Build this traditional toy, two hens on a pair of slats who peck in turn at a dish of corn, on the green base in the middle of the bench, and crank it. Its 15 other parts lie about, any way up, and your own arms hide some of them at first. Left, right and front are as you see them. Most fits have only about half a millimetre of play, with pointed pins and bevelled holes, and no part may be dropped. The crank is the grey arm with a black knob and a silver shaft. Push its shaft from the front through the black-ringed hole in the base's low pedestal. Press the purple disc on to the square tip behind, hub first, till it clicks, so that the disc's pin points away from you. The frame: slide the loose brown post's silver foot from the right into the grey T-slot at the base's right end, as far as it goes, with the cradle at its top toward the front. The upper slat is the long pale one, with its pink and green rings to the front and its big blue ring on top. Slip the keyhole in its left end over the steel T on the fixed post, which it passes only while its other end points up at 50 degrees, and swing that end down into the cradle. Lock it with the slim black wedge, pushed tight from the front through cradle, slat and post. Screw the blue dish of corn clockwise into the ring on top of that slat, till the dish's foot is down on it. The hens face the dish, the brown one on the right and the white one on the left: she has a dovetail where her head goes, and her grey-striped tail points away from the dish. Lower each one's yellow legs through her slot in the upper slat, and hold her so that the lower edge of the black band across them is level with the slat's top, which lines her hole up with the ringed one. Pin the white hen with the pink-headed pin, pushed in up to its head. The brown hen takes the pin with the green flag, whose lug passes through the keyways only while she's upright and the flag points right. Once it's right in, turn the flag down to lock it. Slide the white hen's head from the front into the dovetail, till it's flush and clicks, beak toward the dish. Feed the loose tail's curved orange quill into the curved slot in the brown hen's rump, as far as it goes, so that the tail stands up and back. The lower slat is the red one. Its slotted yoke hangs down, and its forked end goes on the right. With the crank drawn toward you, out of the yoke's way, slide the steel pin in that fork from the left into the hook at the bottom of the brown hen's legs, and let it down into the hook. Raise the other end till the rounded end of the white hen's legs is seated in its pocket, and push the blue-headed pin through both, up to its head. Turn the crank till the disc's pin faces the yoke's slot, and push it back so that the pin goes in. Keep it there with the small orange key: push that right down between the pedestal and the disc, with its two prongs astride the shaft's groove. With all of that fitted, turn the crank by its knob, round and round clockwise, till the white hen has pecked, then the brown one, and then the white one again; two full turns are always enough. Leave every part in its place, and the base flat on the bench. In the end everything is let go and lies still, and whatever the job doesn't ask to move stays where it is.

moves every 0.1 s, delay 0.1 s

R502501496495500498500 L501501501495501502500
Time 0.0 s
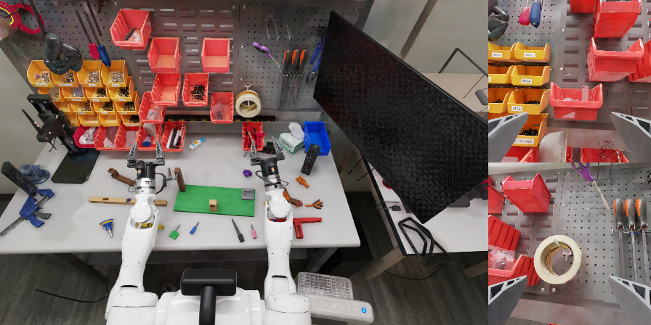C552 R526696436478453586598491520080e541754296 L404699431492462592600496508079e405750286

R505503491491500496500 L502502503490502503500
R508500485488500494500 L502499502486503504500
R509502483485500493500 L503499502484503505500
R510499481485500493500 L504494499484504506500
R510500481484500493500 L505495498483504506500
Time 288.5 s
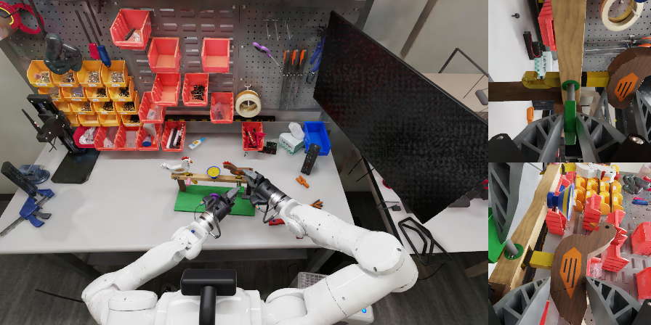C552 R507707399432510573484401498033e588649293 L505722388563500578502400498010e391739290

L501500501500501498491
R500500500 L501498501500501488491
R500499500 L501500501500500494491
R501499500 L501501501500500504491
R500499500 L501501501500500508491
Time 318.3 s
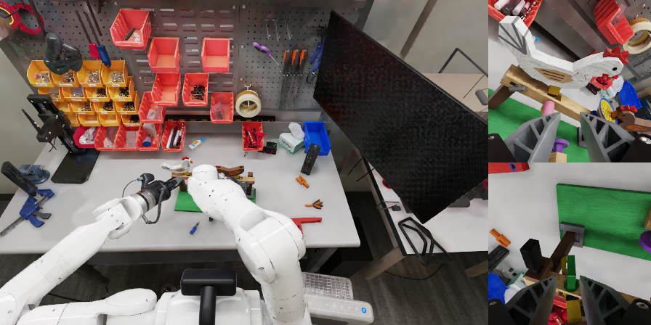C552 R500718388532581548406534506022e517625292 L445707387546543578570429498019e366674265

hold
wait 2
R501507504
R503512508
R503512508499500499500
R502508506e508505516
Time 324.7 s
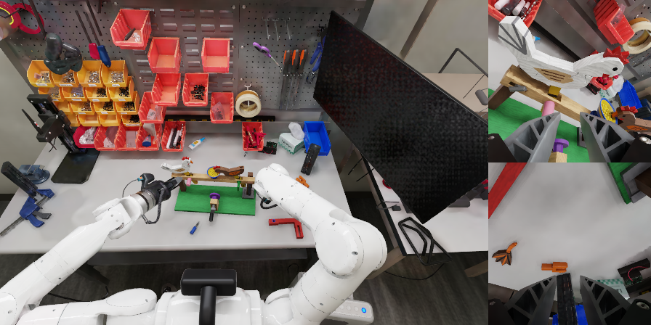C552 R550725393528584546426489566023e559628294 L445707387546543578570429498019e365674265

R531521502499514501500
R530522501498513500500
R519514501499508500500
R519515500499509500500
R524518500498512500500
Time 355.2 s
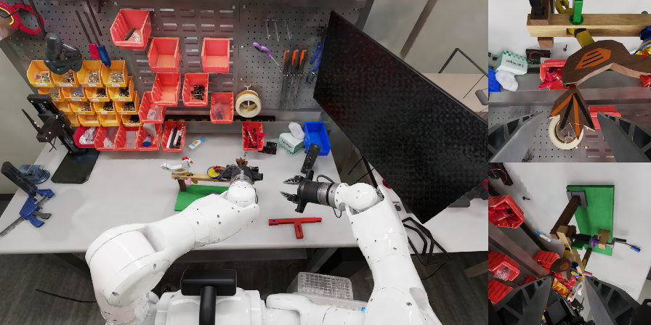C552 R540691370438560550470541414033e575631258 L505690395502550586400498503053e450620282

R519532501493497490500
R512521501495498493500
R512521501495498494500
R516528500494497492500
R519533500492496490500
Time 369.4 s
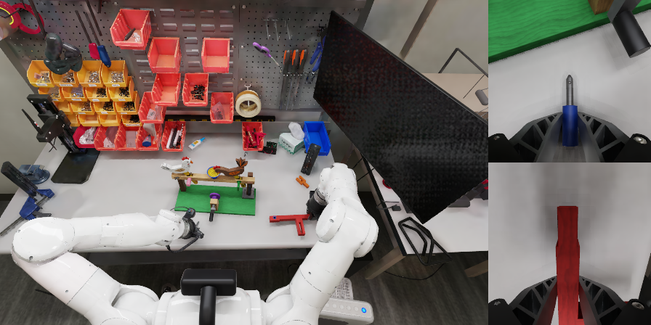C552 R576753371487599499506499400018e565640309 L454762358516592536592500460014e384651301

R479491497499502507490 L501477503
R479491497499502507490 L503477503501498495490
R471488495499503509490 L503474497500498491490
R465486495499503510490 L503468497500498489490
R477491496499502506490 L503478499500498493490e488506479
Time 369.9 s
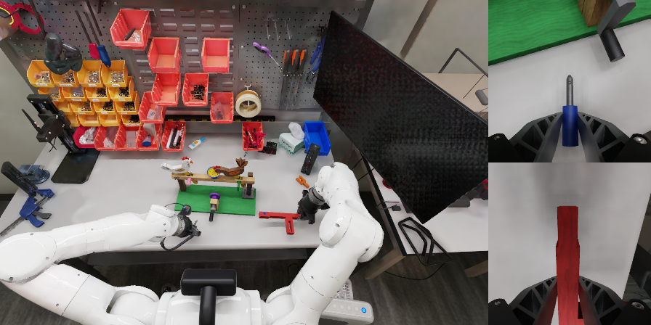C552 R562748369474596498502498400018e565637306 L454752356522592533592492462014e379652291

R477491496499502507490 L502482502501498492490e489509482
R470488494498503509490 L501482500500497490490
R466486494498503510490 L500479500500496488490
R477490496499502507490 L501484500500498492490
R476490496499502507490 L499489504500498492490
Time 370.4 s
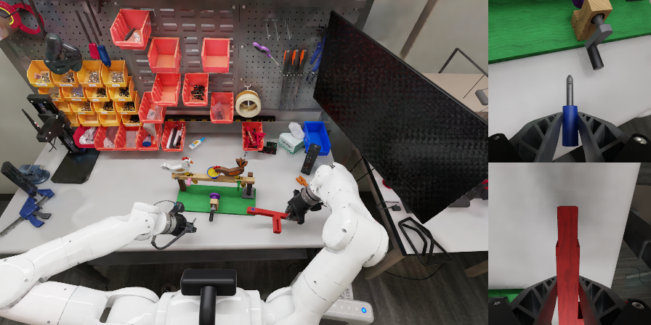C552 R549742366461592497498496400018e566636302 L455744354535588533591477466014e371661280

R470487495499503509490 L497490507500497489490
R465485494499503510490 L496489509499496487490
R477490495499502507490 L498491507500497491490
R476490495498502508490e508501494 L496493508500497492490
R470486494498503510490 L495493508500498490490
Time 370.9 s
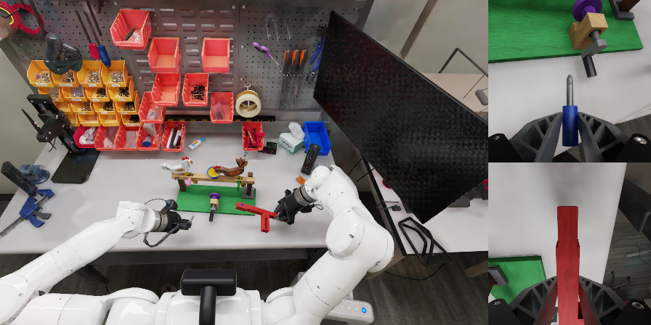C552 R536737364448586497495493400018e568635299 L453741355547582532587462470014e365677274

R465483493498502511490 L494492511500496488490
R477488495499501507490 L497493510500497491490
R478488495498502507490 L497492509500497491490
R472484494497503510490 L494492510500497490490
R467481493497503511490 L494492510499496488490
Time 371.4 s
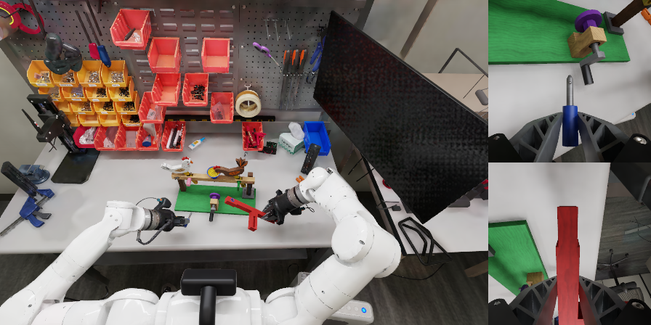C552 R522730362436577497492489401018e570635296 L451740358558575532581448474014e365699271

R478487494498502508490 L495494508500497491490
R478485494498501508490 L495494508500497491490e501506492
R474481493497502510490 L493493509499497489490e501503491
R469478492496502512490 L490495510498496489490
R479485494497502508490 L493496508499497492490
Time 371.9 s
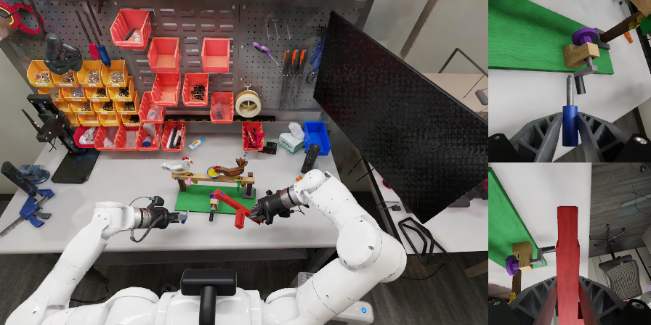C552 R508722358424564496490483402018e573635294 L449738361570564533571433479014e367707267

R481484494497501508490 L494495507500497492490
R476478493496502511490 L493494508499497490490
R472474491495502512490 L490494510498496488490e499496493
R483484493497501508490 L492496508499497493490
R484483494497501508490e509505496 L493497508499497493490
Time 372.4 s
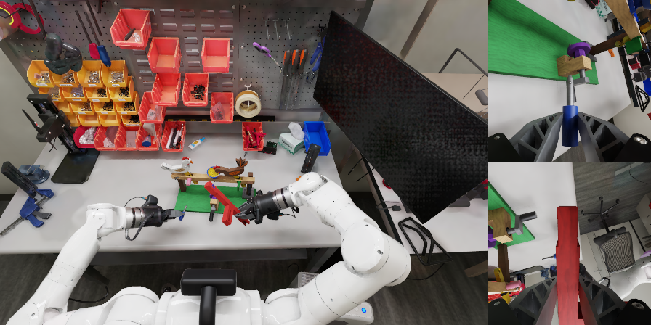C552 R497712355414551495491475404018e575636292 L447736363578553534560422484014e367707264

R479476492496502511490 L494494509499497489490
R475472491495501512490 L492495510499496488490e499497496
R477471490494501512490 L493496510499496488490e498494497
R478470490494501513490 L494496510498496488490
R480472490494501512490 L494497509498496488490
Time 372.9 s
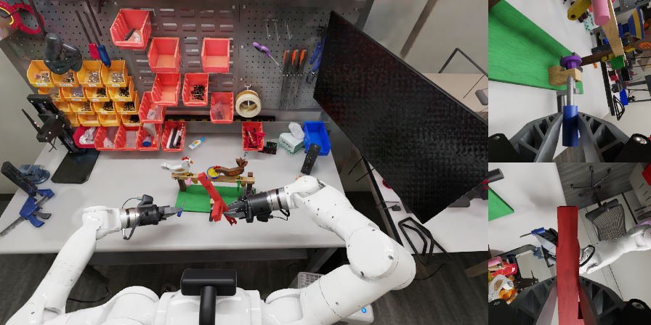C552 R487700351406533494494465406018e579638291 L445734367585538537544411488014e367707263

R481472490494501512490 L495496510498496488490
R481470489494501513490 L496495511498496487490e496486504
R482471490494500512490 L497495511499496488490e494479506
R482471490493500512490 L497501508498497489490
R481470490492500513490e510510501 L498500509497496487490
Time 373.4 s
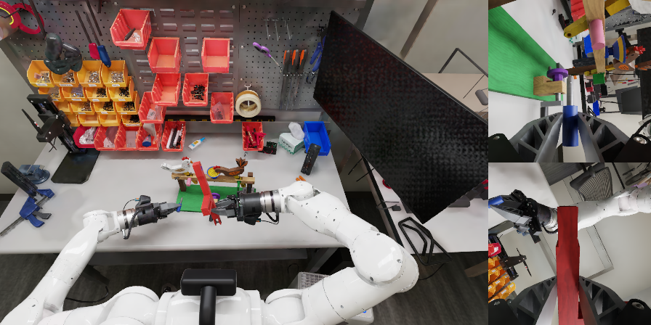C552 R477685347401511493501455411018e582641290 L444732371589519540524403494014e366704264

R485475490492500511490e509510501 L498499510498496489490e497485512
R485474490491500511490 L499497511499497488490e497487515
R483471490489500513490 L500498511498497486490
R488480492492499509490 L500498510498497490490
R489480492491498509490 L500496506500498495490
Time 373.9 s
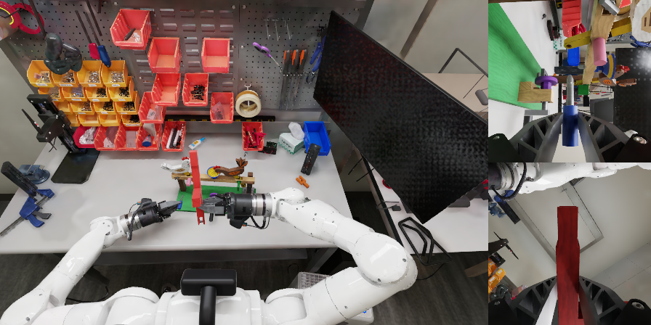C552 R469672342401490494511443418018e585644291 L444732374589502545502400500014e366703268

R487474492488498513490 L498495504
R487473490485497514490 L498497503e498492503
R489476491485497513490 L498497503e498490504
R492479492484496511490e504512510 L498497502
R494482493484495510490e504512510 L498497502
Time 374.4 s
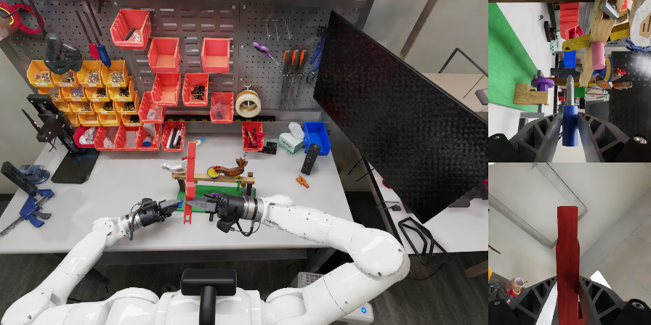C552 R463660339405469495527430434018e585647296 L444731375589499545499400500014e366703269

R497483495483494510490 L499498501
R498486495483494510490
R499488496483494509490
R499489495484494508490
R500493497490496505490 Le499492503
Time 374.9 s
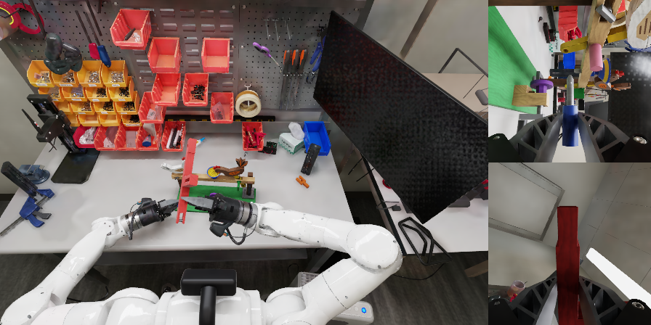C552 R462652337412452499544420460018e585651300 L444731376589499546499400499014e366703269

R499494497491496505490 Le499492504
R500493498488495506490
R499494497489495505490
R500494498488495506490e501510508
R501493498485494508490e501513510
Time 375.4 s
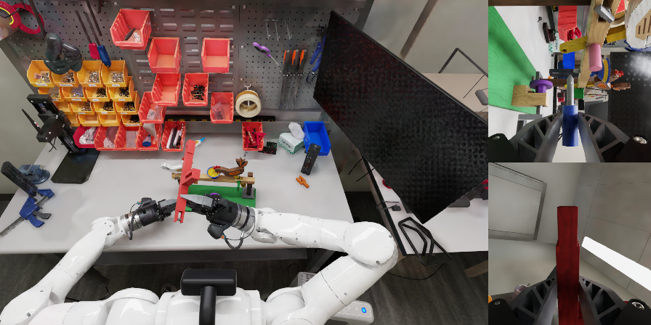C552 R461649336417444502554418479018e585653303 L444731376589499546499400499014e365701270

R502493500483493509490
R502494500483492509490
R501498500490495506490
R500500499497498502490
hold
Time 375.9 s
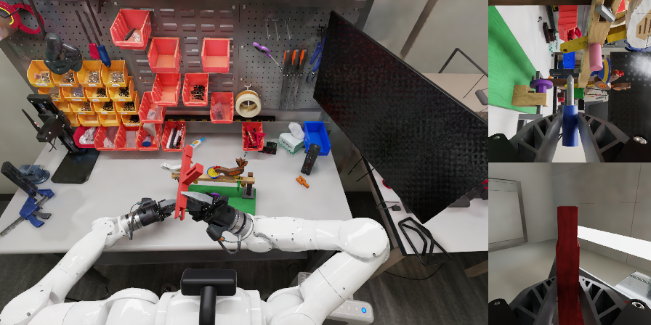C552 R462647336424436508564424503018e584657308 L444731376589499546499400499014e365701270

hold
hold
R502498501494496504490
R503498502487493507490
R502501504484492508490
R502503503484491508490e501522513
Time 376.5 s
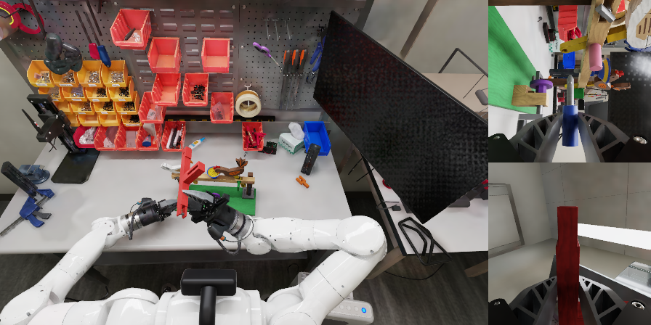C552 R463646337427432511569429516018e583659310 L444731376589499546499400499014e365701270

R503505505484491509490e503527513
R506504507484491510490
R505506507484491509490
R504508507485491508490e501524509
R504509507485490508490e503529508
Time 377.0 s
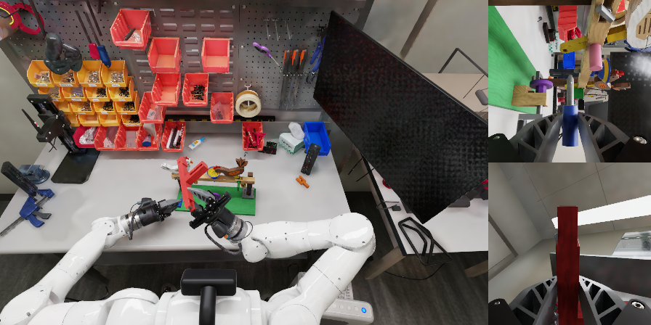C552 R464648339436426519573449545018e582668316 L444731376589499546499400499014e365701270

R506508509485490509490
R506508509485491509490
R505508508484491509490
R504509507484490509490e502528503
R504509507485490509490e504531501
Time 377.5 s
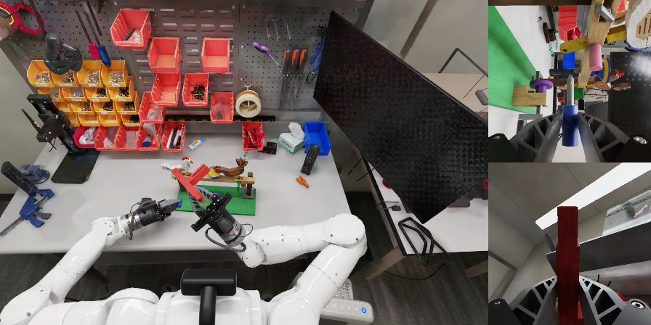C552 R467652343443423529569475568018e582678320 L444731376589499546499400499014e365701270

R507510510485492509490
R507512509485492509490
R507515509484492510490e501529499
R507517510484493510490e502535497
R510521513483494510490
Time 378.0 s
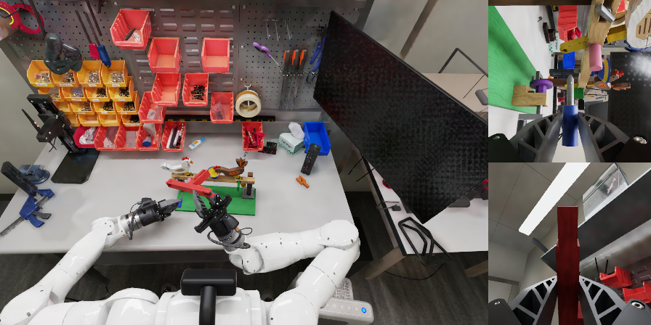C552 R470658347451423541559506581018e582692320 L444731376589499546499400499014e365701270

R510524513484495511490
R510528514484496511490e499539492
R510529512484496511490e500543487
R513532517483499511490
R513533516484500510490
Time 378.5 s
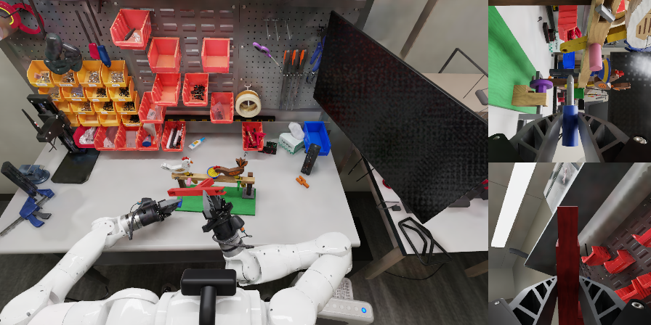C552 R475671354462430560548540578018e582709316 L444731376589499546499400499014e365701270

R507521507490499507490
R507520507491500506490e502536475
R511528512488501508490e502549461
R512528514489502507490
R512528513489502507490
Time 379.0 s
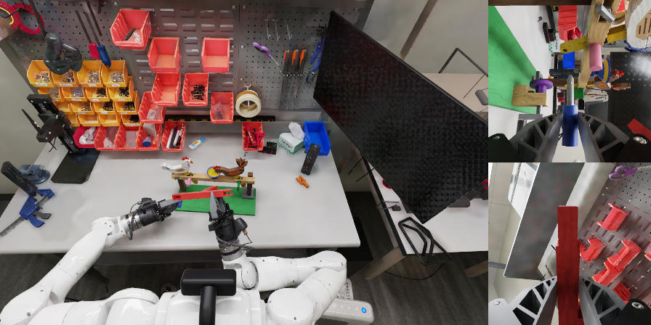C552 R479684360470439573540561568018e581726306 L444731376589499546499400499014e365701270

R512530513488501508490
R510528512489501507490
R511527512489502508490
R512529513487502509490
R511528511488501507490
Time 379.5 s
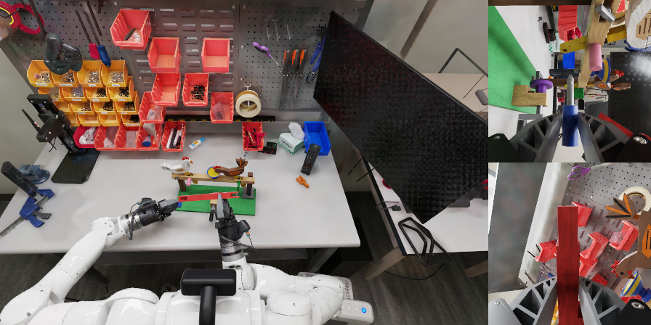C552 R484698366479451584532578554018e579740291 L444731376589499546499400499014e365701270

R510527511490501507490e493515472
R512530513488502508490e491515471
R511528511489502507490
R510526510490501507490
R510529512488501508490e494507482
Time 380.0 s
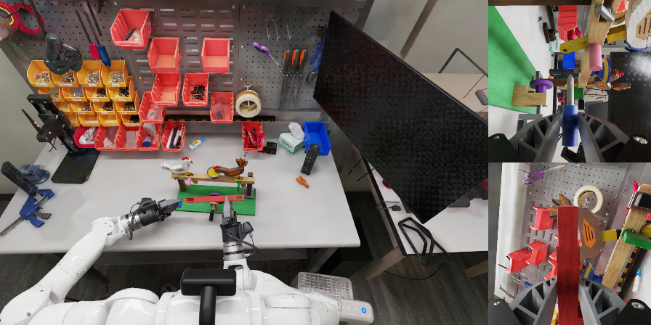C552 R490712372486466593522591536018e576746279 L444731376589499546499400499014e365701270

R510526511489502507490e493508481
R510526510490502507490
R511530512488501508490
R509525511490501506490e493506481
R509521511491501506490e488509477
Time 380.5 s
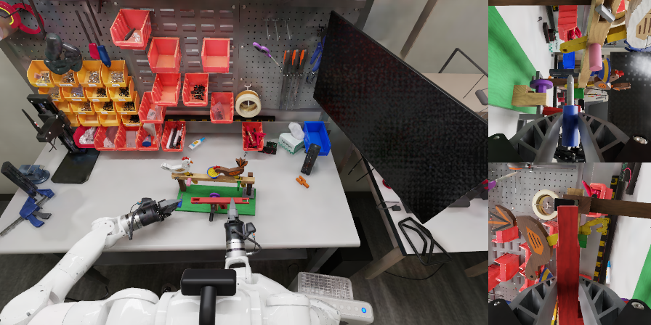C552 R494727378491484598510598516018e574748273 L444731376589499546499400499014e365701270

R509524512490502507490
R508521511492502505490
R504515508494501504490e487507484
R500508509497500502490e481510482
R500503510
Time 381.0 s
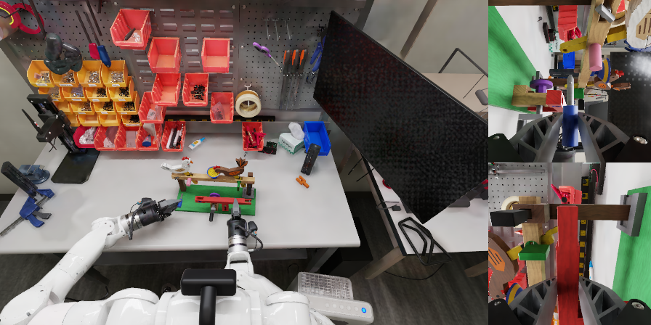C552 R496737383493498600501600503018e568752266 L444731376589499546499400499014e365701270

R500500510
R498499509e483507492
R498499508500500501490e479508488
R501500507
R500499507
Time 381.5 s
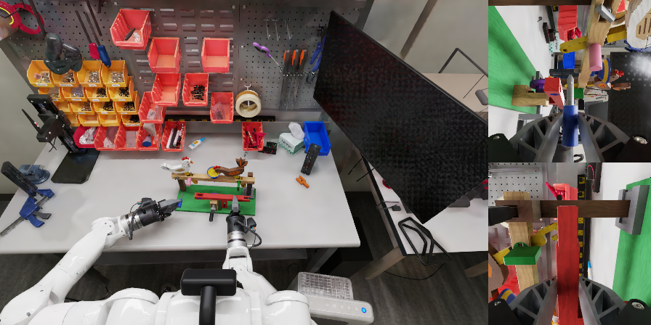C552 R496738387493499600500600501018e560755262 L444731376589499546499400499014e365701270

R498499506
R499498503e490503496
R499498501e491503494
R501498500
R501498500
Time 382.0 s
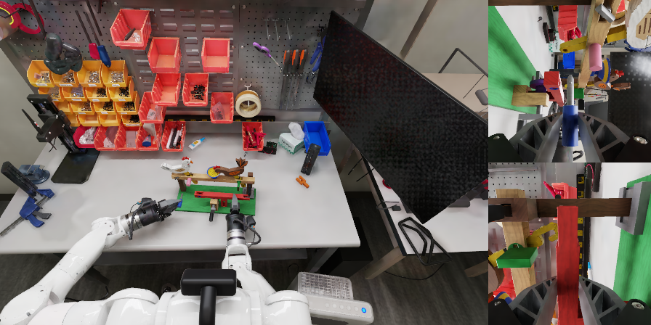C552 R495738389493499600499600501018e557757261 L444731376589499546499400499014e365701270

hold
hold
hold
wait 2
R500499507
R499499513
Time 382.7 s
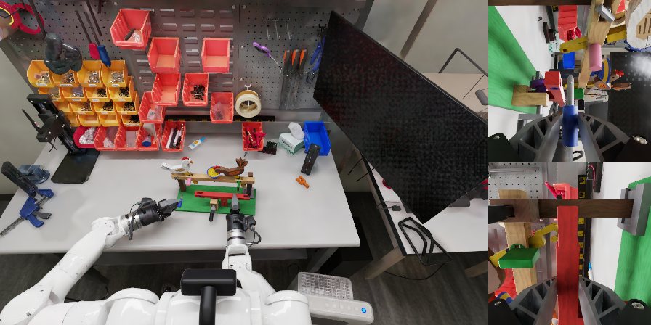C552 R495738389494498600500600502018e556757262 L444731376589499546499400499014e365701270

R499499516499500500490
R499500516
R499502516e489503507
R499506515e489503505
R498506514
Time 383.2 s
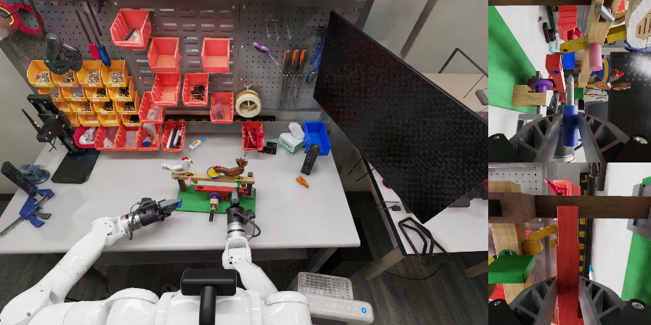C552 R495737397493498600501600502018e553758266 L444731376589499546499400499014e365701270

R497503514
R491500511
R486501507
R484501503
R487500501
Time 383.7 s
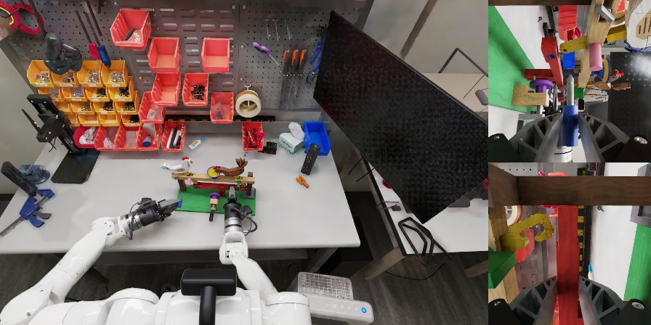C552 R491739402493499600501600501018e549759270 L444731376589499546499400499014e365701270

R490499501
R494499501
R495500501
R494500500
R492500500
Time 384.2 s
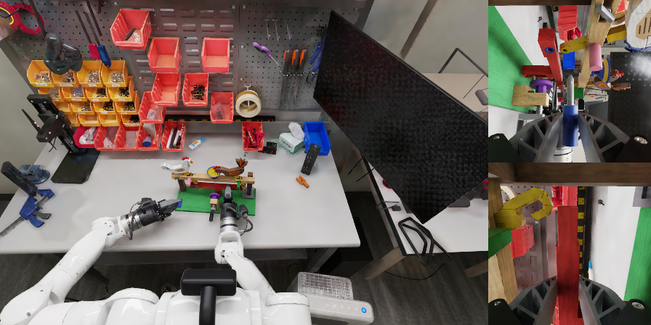C552 R487739402493499600501600501018e546759272 L444731376589499546499400499014e365701270

R492499501
R494499501
R497499500e493501498
Re495501498
hold
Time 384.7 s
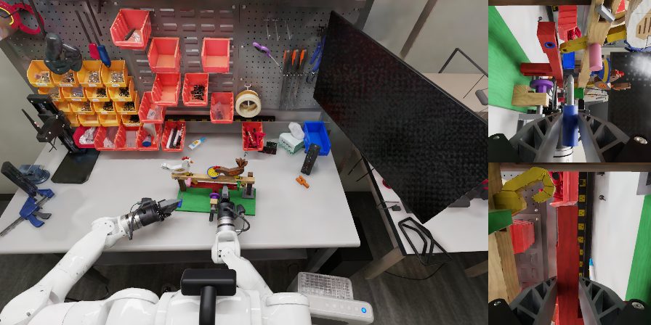C552 R485738402493499600501600501018e543760273 L444731376589499546499400499014e365701270

hold
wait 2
R500497500499500497490
R500493500499500494490
R500487500501500493490
R500488499501500493490
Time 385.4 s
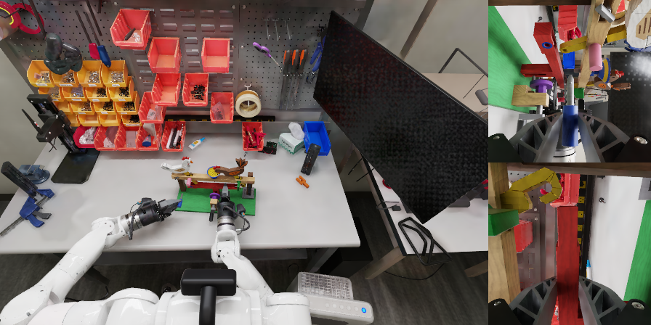C552 R485737402494501600506600500018e544759274 L444731376589499546499400499014e365701270

R500491499500500495490
R500493500500499497490
R502495500501499498490
R504496500501500498490
R505496500
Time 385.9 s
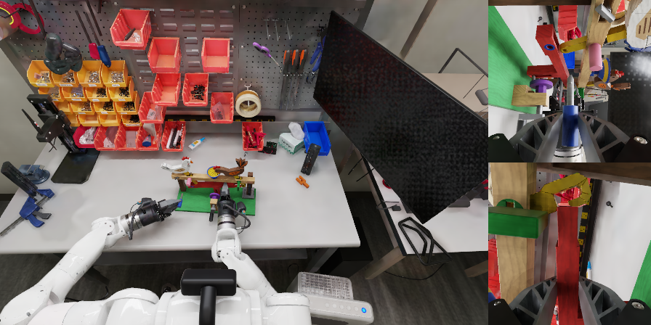C552 R486734402494501600512599500018e545759276 L444731376589499546499400499014e365701270

R506496500500500498490
R507496500
R507496500
R505499500
R503502500500500502490
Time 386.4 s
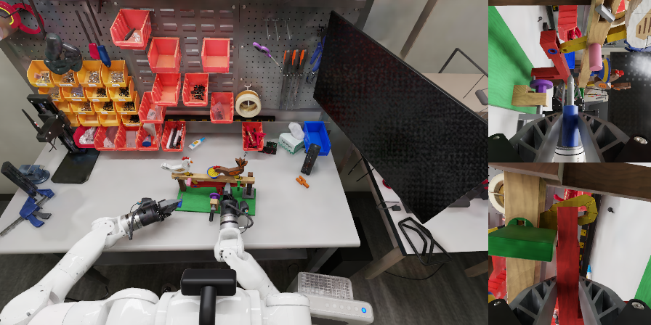C552 R489733402494501600515599500018e547759275 L444731376589499546499400499014e365701270

R502503500
R503505500499500503490
R503505500499500503490
R503505500500500503490
R502503500
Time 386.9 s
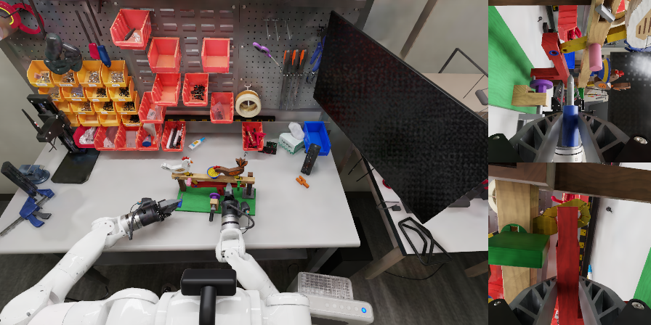C552 R489733402494500600511599501018e548759274 L444731376589499546499400499014e365701270

R502503500
R501502500
R501502500
hold
hold
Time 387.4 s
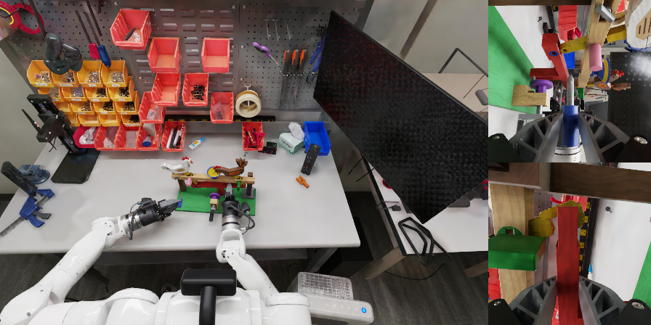C552 R490734402494500600510600501018e548759273 L444731376589499546499400499014e365701270

hold
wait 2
R501500500499500502490
R501499500499500503490
R501498500500500503490
R501498500500500503490
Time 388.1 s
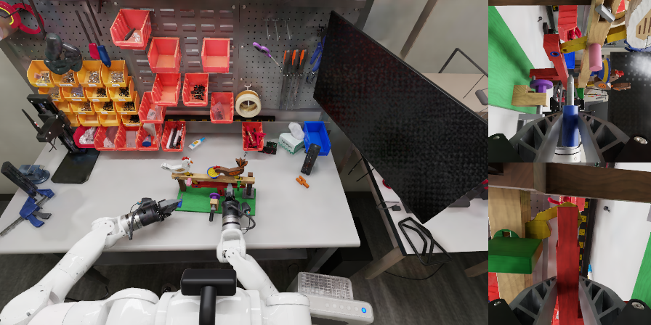C552 R490734402494500600507600500018e548759273 L444731376589499546499400499014e365701270

R501498500500501503490
R501498500500501503490
R500498500500500504490
R501498500500500504490
R501498500500500503490
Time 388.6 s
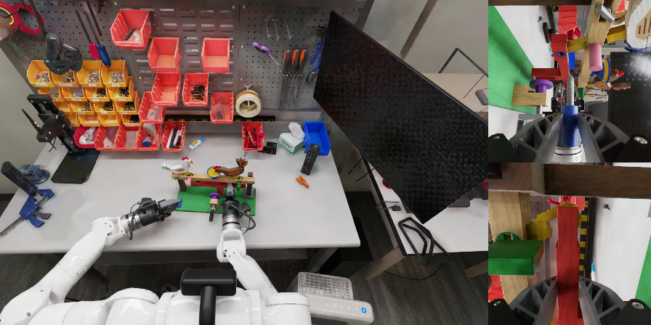C552 R490734401494500600502600500018e547759272 L444731376589499546499400499014e365700270

hold
hold
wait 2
L496491491499498499490
L492483483498496498490
L495486471492496499490
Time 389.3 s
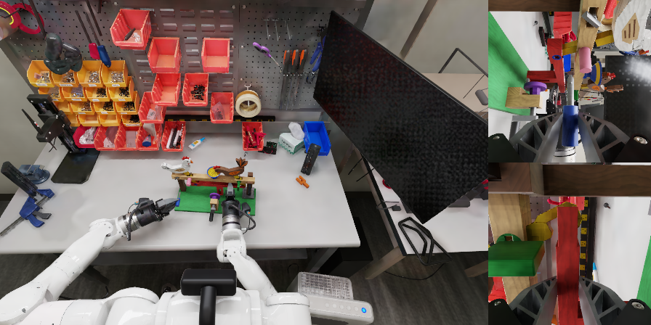C552 R490733401493500600501600500018e547759272 L442726375587496549496400498014e365691272

L495494465487494500490
L505504486491497501490
L519514508496502501490
L524515518499504500490
L520512523503504500490
